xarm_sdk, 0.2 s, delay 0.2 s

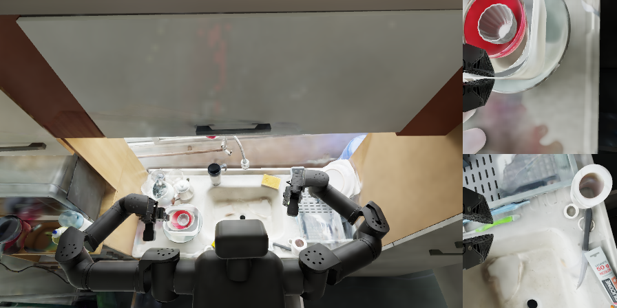R 376 -280 290, -2 -6 -100, 23 97 -7, 16. L 311 377 261, 13 -5 -99, -1 100 -5, 3. Camera -87 10 1509, 54 1 -84, 0 -100 -1
right.set_servo_cartesian([376.0, -280.0, 289.7, -176.2, -0.4, 166.8])
right.set_gripper_position(143)
left.set_servo_cartesian([311.4, 376.8, 261.0, -176.9, 7.6, -178.8])
left.set_gripper_position(23)

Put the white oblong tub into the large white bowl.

right.set_servo_cartesian([376.0, -280.2, 289.6, -176.2, -0.3, 166.8])
right.set_gripper_position(150)
left.set_servo_cartesian([311.7, 376.7, 259.9, -177.0, 7.6, -178.9])
left.set_gripper_position(144)
